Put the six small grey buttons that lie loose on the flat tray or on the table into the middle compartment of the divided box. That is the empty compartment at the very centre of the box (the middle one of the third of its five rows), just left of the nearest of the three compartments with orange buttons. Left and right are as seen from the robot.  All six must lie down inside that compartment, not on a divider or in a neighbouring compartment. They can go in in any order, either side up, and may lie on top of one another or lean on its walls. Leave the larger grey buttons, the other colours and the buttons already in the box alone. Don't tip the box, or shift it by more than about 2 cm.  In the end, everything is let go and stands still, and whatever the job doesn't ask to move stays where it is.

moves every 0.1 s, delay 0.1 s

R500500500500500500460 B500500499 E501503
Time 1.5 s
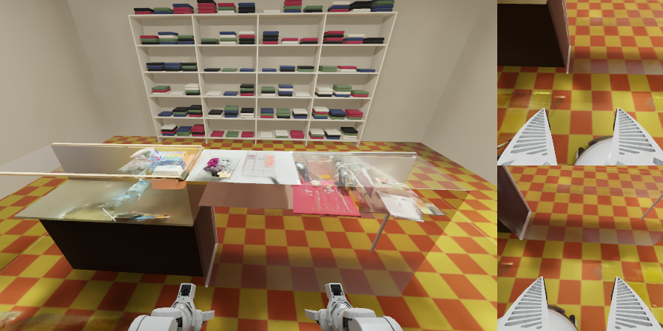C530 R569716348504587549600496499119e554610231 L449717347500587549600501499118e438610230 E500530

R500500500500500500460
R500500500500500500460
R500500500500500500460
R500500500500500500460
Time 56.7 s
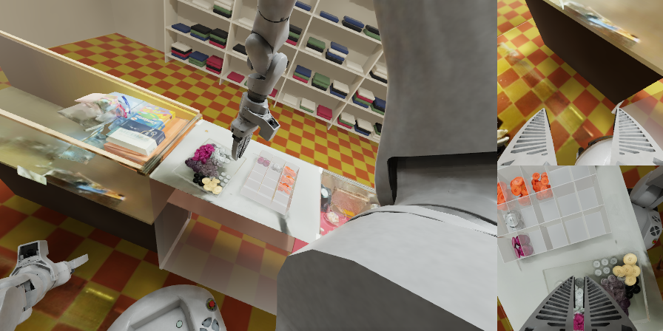C544 R526629383501600503433503426015e522478327 L399712302476587543588501548118e446605195 E466551

R550503499501535498500e511503507
R551503493500538498500e511503508
R548502488500539499500e512503507
R543502485499538500500e512503507
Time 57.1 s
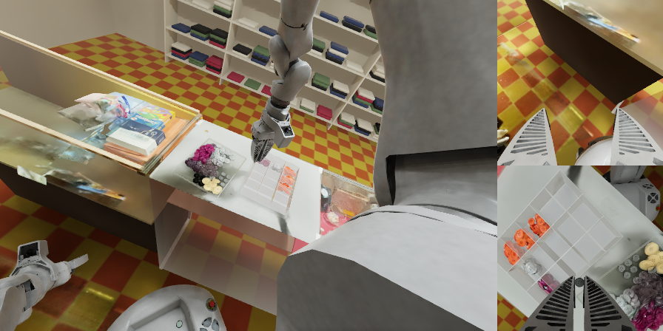C544 R546629382504600504405505470015e526479329 L399712302476587543588501548118e446605195 E466551

R537502482498536502500e512503507
R529502483499534503500e511503506
R522502485499530502500e509503505
R515502487498524502500e507503505
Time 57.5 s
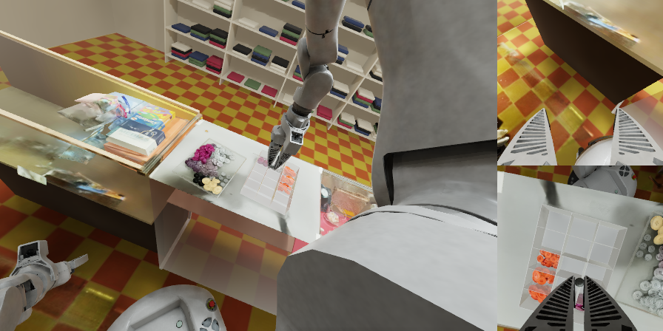C544 R559628376503600502402502518015e530479331 L399712302476587543588501548118e446605195 E466551

R509502491499518503500e506503504
R505502495499511502500e503502503
R502502496499505501500e501502502
R500502499
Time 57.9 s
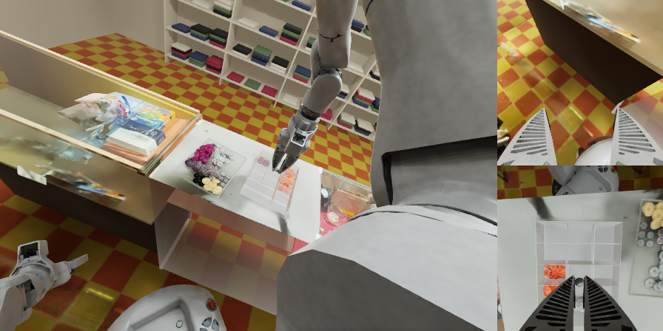C544 R561628374500600500406500534015e532480332 L399712302476587543588501548118e446605195 E466551

hold
hold
hold
R500513501e499508505
R500533501e499522514
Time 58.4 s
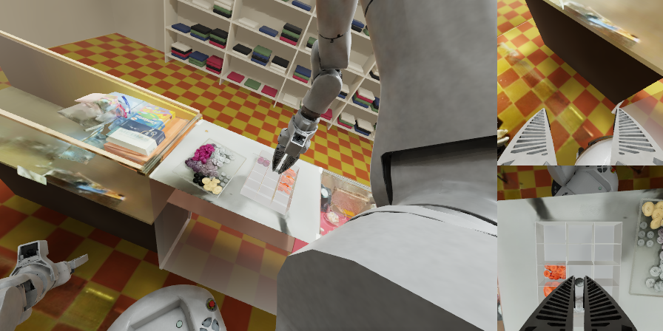C544 R561629373500600500406500535015e532481332 L399712302476587543588501548118e446605195 E466551

R500539501e499526515
R499524499e500515509
R499508500
R498502502
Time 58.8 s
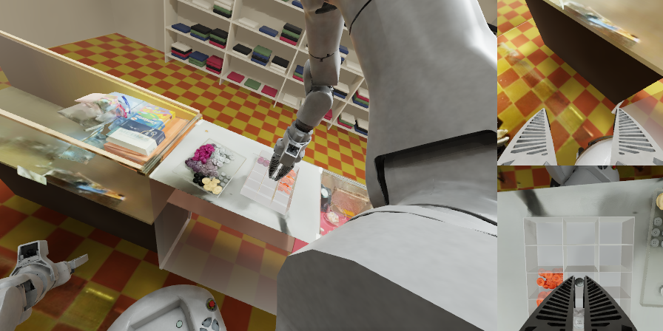C544 R561639373500600500406500535015e532487336 L399712302476587543588501548118e446605195 E466551

R498502502
R498502502
R498502502
R498502502
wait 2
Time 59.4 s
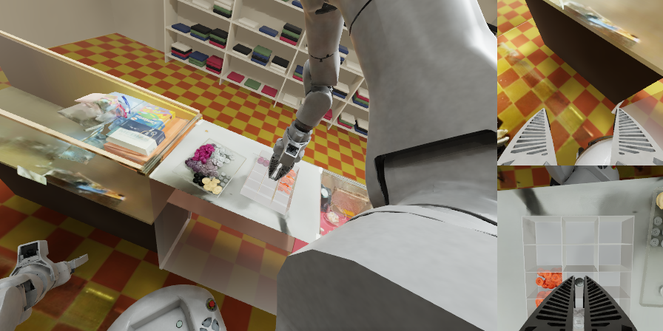C544 R561640374500600500406500535015e532487336 L399712302476587543588501548118e446605195 E466551

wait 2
R500501500500500500514
R500501500500500500511
R500501500500500500506
hold
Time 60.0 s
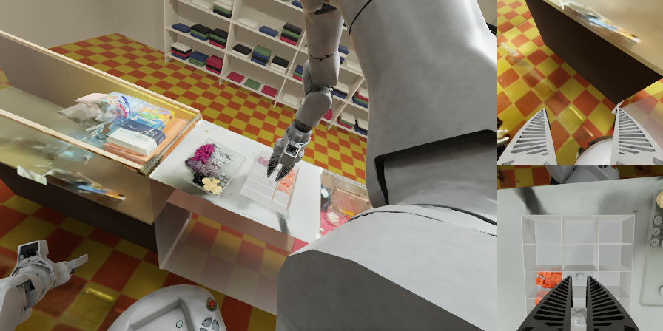C544 R561640374500600500406500535025e532487336 L399712302476587543588501548118e446605195 E466551

hold
hold
R499488500e499491496
R499465500e501475487
R501457500e502470483
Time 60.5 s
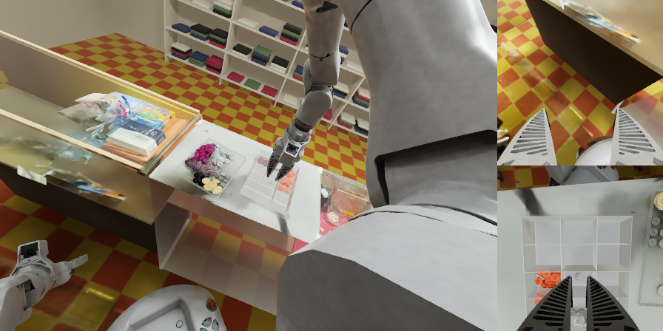C544 R561635373500600500406500535025e532485335 L399712302476587543588501548118e446605195 E466551

R501474501e501482489
R501490500
R502496499
R503497499
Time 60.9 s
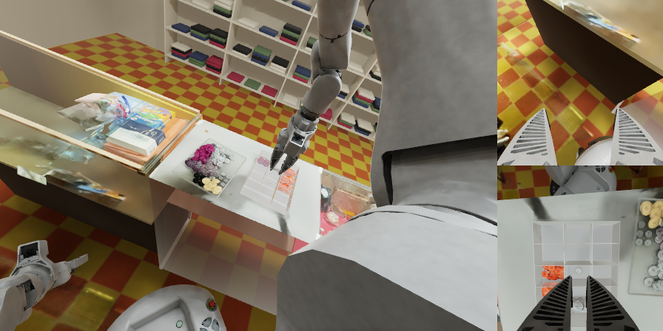C544 R560629374499600501406499535025e533480332 L399712302476587543588501548118e446605195 E466551

R503497499
R503497499
R503497499
R503497499
R502499500
hold
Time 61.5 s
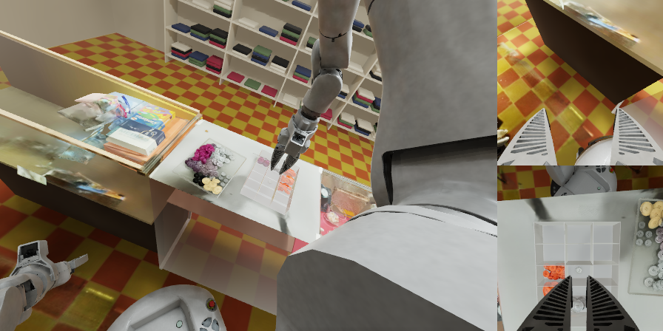C544 R561628374499600500406499535025e532479331 L399712302476587543588501548118e446605195 E466551

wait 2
R491501501499496500500e496500499
R464503502499486500500e489499497
R430506503499474500500e481498493
R412503506500467500500e476497490
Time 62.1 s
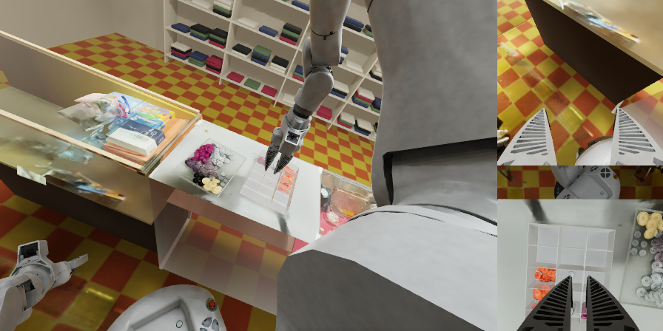C544 R551630373500600498402500522025e530479331 L399712302476587543588501548118e446605195 E466551

R408499507502465501500e475497489
R419497505503470501500e477497489
R446496503503480500500e484498491
R476497503502491500500e493498496
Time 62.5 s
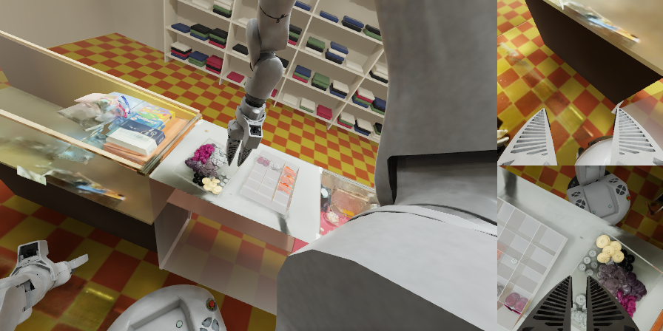C544 R518630373500600499402500479025e522478327 L399712302476587543588501548118e446605195 E466551

R493499504
R497500503
R497500502
R497501501
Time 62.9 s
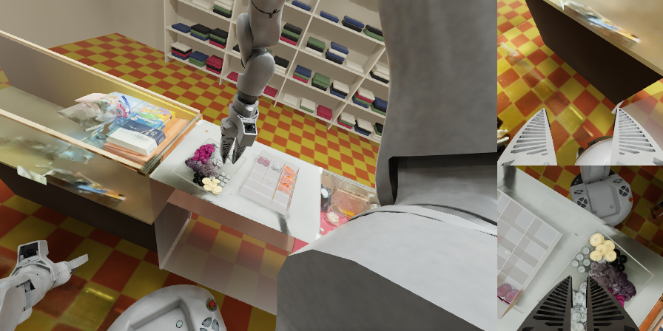C544 R515629374500600500403500474025e520480327 L399712302476587543588501548118e446605195 E466551

R497501501
R497501501
R497500501
R497500501
R497501501
R497501500
R497501500
R498501500
R498501500
R497517501e497510507
R496548501e493531518
R496557498e492537520
R499535495e495523512
R499512497
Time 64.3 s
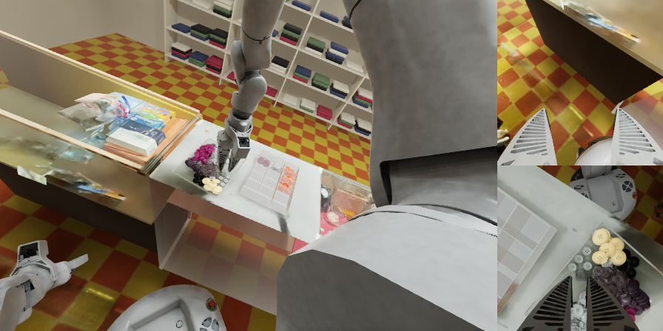C544 R515644374500600500404500473025e518487331 L399712302476587543588501548118e446605195 E466551

R497504499
R497503500
R497502500
R497502500
R497502499
R497502499
R497502499
R496502500
R496502500
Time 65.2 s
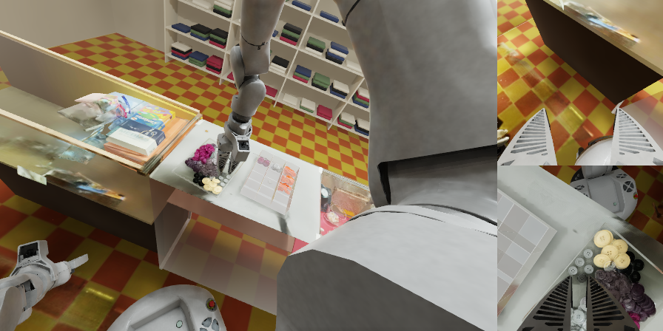C544 R515645374500600500404500473025e518488332 L399712302476587543588501548118e446605195 E466551

R498502500
R498501499
R498501499
R498501500
R497501500
R497501500
R497502501
R497502502
R497503502
R497503500
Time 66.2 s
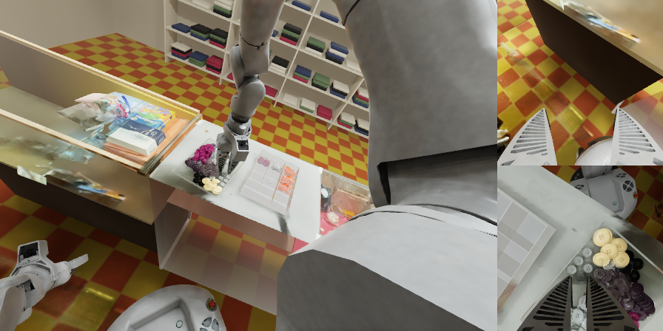C544 R514645375500600501404500473025e518489332 L399712302476587543588501548118e446605195 E466551

R498503499
R498504499
R498504498
R499504498
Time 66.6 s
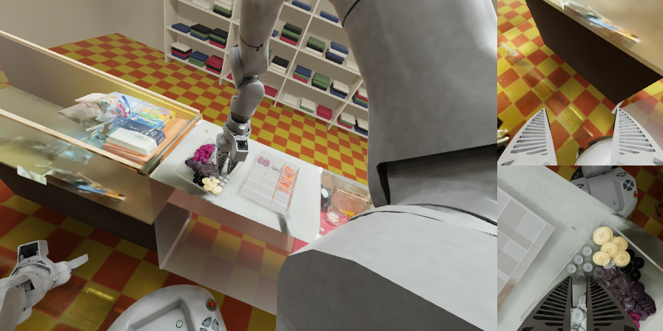C544 R514646375500600500404500473025e518489332 L399712302476587543588501548118e446605195 E466551

R498504499
R498504499
R498503500
R498503500
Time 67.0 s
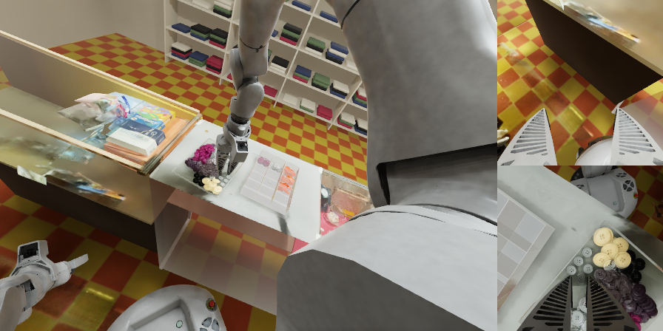C544 R514646375500600500404500473025e518490332 L399712302476587543588501548118e446605195 E466551

R498502500
R498502500
R498502500
R498502500
R498503500
R498503500
R498502500
R498502500
R498502500
R498502500
R498502500
R498502500500501500486
R498502500500501500486
R498502499500501500494
R498502499
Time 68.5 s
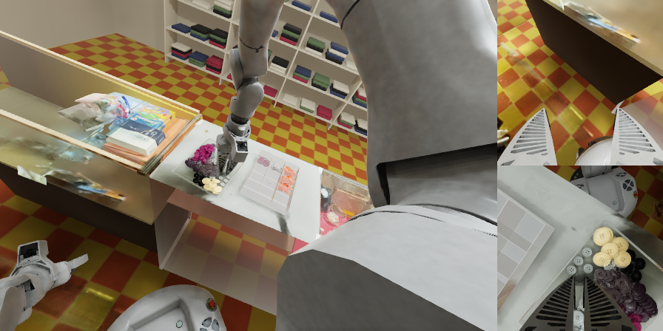C544 R514646375500600500403500474015e518490332 L398712302476587543588501548118e446605195 E466551

R498501499
R498501499
R498502499
R498502499
R498501499
R498501499
R498502499
R498502499
R498501499
R498501499
R498502499
R498502499
R498501499
R498501499
R498502499
R498484500e501489495
R498451501e505467484
R500441501e507461479
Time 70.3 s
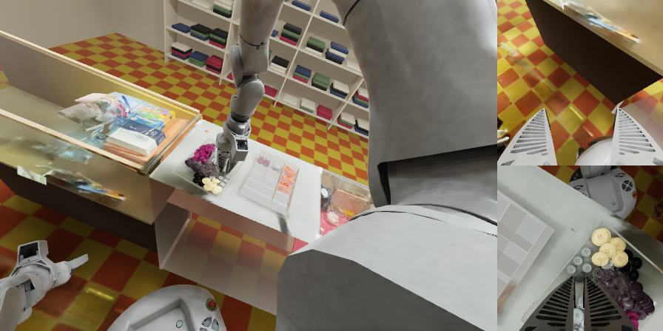C544 R514642374500600500403500474015e518487331 L399712302476587543588501548118e446605195 E466551

R500465503e504477487
R500489502
R501498500
R501499500
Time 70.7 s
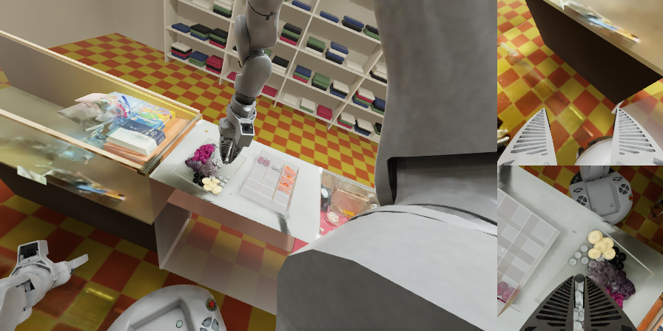C544 R514630375500600500403500474015e520479327 L399712302476587543588501548118e446605195 E466551

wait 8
R511500501500504500500e503500502
R539501502499514500500e511500506
R568503501498526501500e519502511
R587504496498533501500e524504513
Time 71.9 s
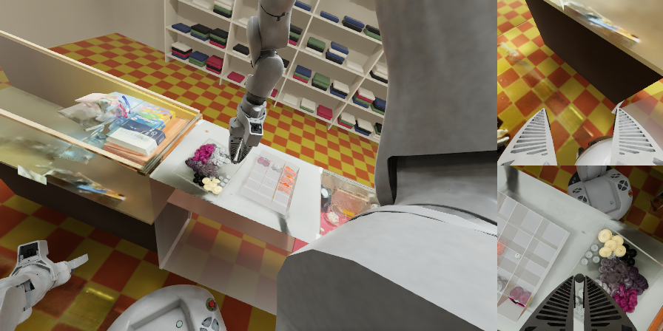C544 R530629377500600500400500493015e524478328 L399712302476587543588501548118e446605195 E466551

R589503491499534500500e524505512
R576501489500530500500e520505510
R548501490500520500500e513504507
R518503493499509501500e506503504
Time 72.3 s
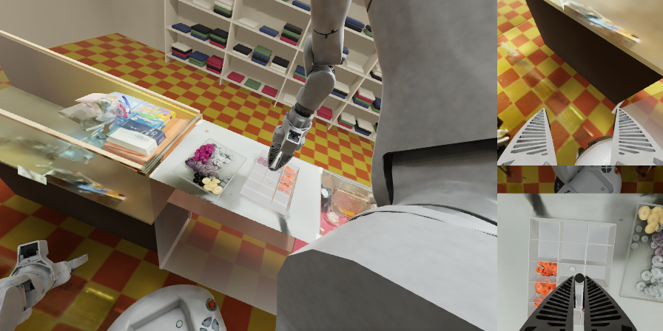C544 R561628374501600501405501533015e531479331 L399712302476587543588501548118e446605195 E466551

R502503497
R499503499
R500502499
R500502499
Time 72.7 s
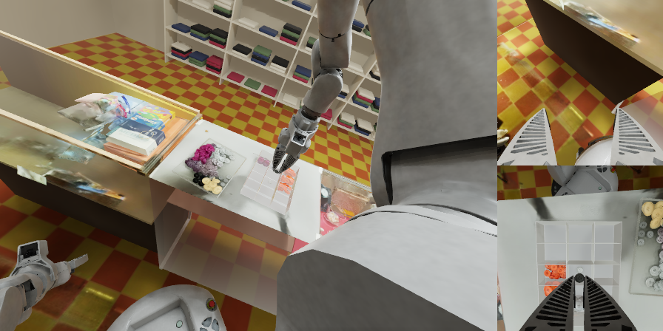C544 R561628374500600500406500535015e532479332 L399712302476587543588501548118e446605195 E466551

R500502499
R500502499
R500502499
R500502500
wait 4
R499512502e498508505
R498532503e498522513
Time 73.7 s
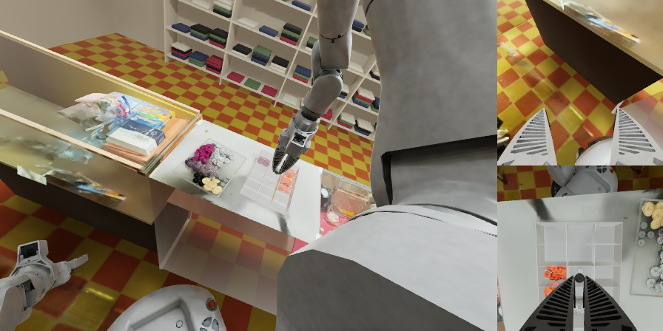C544 R561630374500600500406500535015e532481333 L399712302476587543588501548118e446605195 E466551

R498538501e499525515
R499523498e499515509
R500508499
R498502501
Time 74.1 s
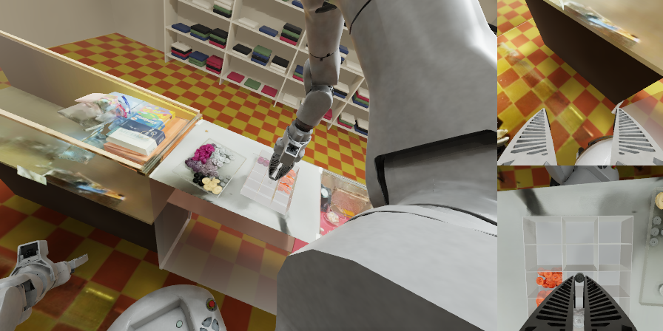C544 R561639374500600500406500535015e532487336 L399712302476587543588501548118e446605195 E466551

R498502501
R498501501
R498501501
R498501501
R498501501
R498501500
R498501500
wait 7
R500501500500500500506
R500501500500500500506
hold
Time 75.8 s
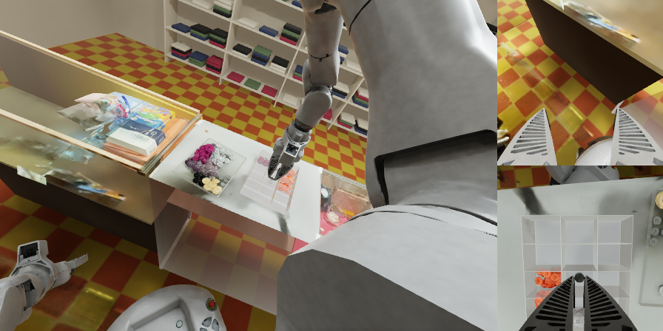C544 R561639374500600500406500535018e532487336 L399712302476587543588501548118e446605195 E466551

hold
hold
hold
R499489501e498492496
R499466501e499477487
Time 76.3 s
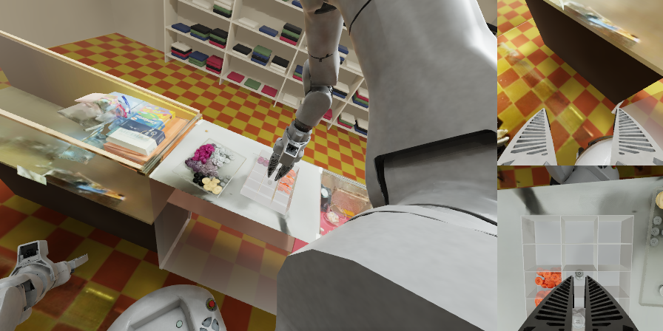C544 R561639374500600500406499535020e532486335 L399712302476587543588501548118e446605195 E466551

R502458500e500472484
R501474501e500483490
R501491500
R502497499
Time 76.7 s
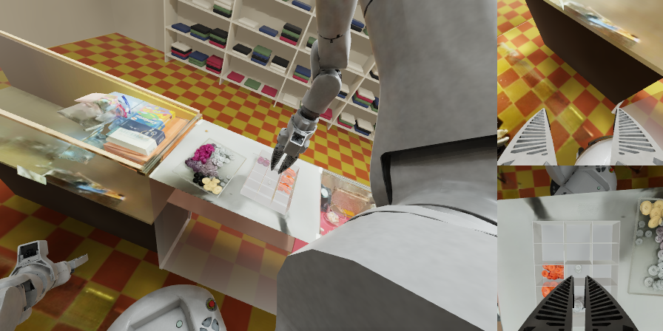C544 R560629374499600501406499535020e532480332 L399712302476587543588501548118e446605195 E466551

R503498499
R503498499
R503498499
R503498500
R502498500
R501498500
R501499500
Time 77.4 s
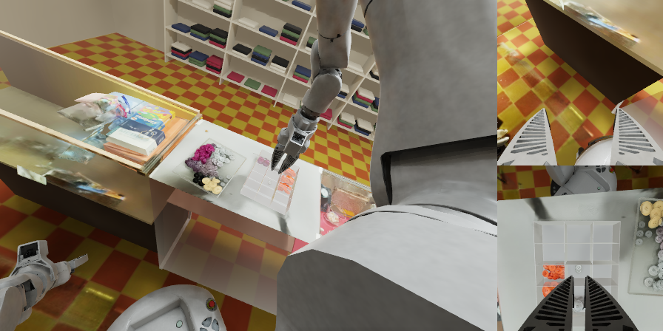C544 R560628374499600500406499535020e532480332 L399712302476587543588501548118e446605195 E466551

R501499500
R502499500
R502499500
R502499500
R502499500
R502499500
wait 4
R495500499500497499500e497499499
R484502498499489499500e494498498
R468505498498478500500e491498497
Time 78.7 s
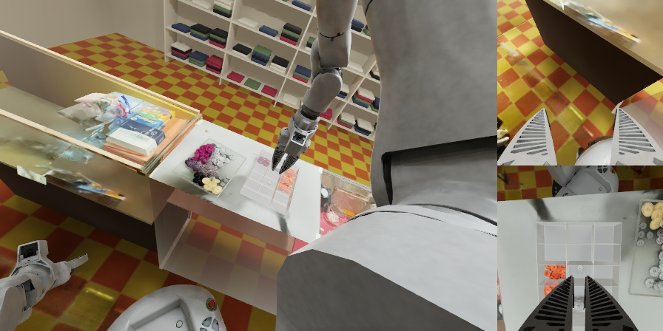C544 R559628373501600499404501529020e531479331 L399712302476587543588501548118e446605195 E466551

R455505500499470500500e489496495
R444503504500464500500e486494492
R437501505501461501500e485494491
R434499505502462502500e485494490
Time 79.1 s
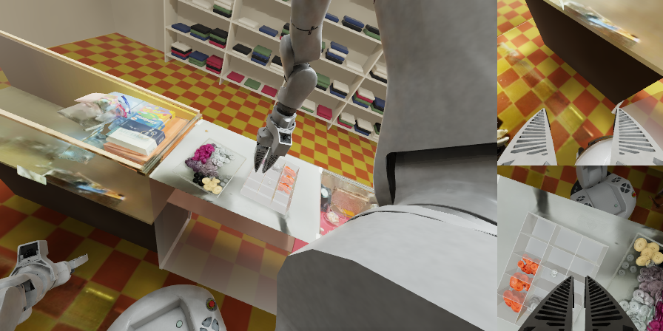C544 R542630371502600497401501487020e527478329 L399712302476587543588501548118e446605195 E466551

R437497504503466502500e486494490
R448497502503472502500e488495491
R466498501502482502500e492497494
R484499501501493501500e496499498
